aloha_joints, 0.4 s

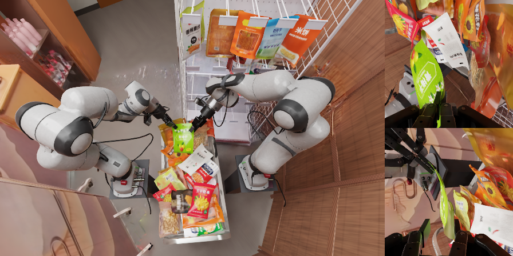R joints 51 -4 -16 -151 67 115 -52, 193 -21 305, -54 65 -54, 33 -43 -84, 39. L joints -29 -15 -1 -158 -60 124 -103, 224 86 296, -37 -60 -71, 78 20 -59, 4. Camera -244 9 1275, 42 -3 -91, -5 -100 1
[-0.513, -0.257, -0.026, -2.765, -1.039, 2.161, -1.791, 0.04, 0.889, -0.070, -0.274, -2.628, 1.162, 2.007, -0.913, 0.44]

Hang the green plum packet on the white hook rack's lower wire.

[-0.513, -0.257, -0.026, -2.765, -1.039, 2.161, -1.791, 0.00, 0.894, -0.040, -0.270, -2.612, 1.176, 2.007, -0.944, 0.45]
